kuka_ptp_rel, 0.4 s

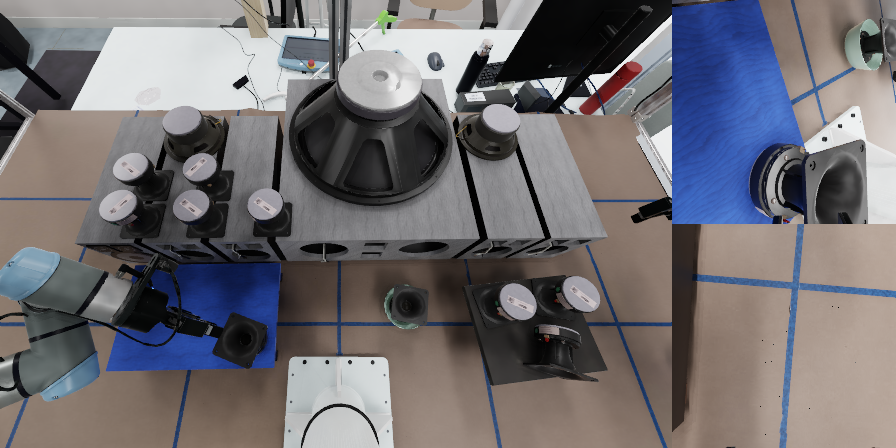R joints 87 -98 99 -86 133 2, 443 -808 186, 0 -3 -100, 7 -100 3, 88. L joints -27 -79 -117 -163 -130 -74, 184 270 193, -24 -66 -71, -24 -67 71, 40. Camera 165 11 811, 39 -1 -92, -1 -100 1

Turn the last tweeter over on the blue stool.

R: GRIP(87.6)
L: PTP_REL {A1 2.04, A2 -1.42, A3 1.20, A4 0.19, A5 2.04, A6 -0.04}
L: GRIP(39.6)
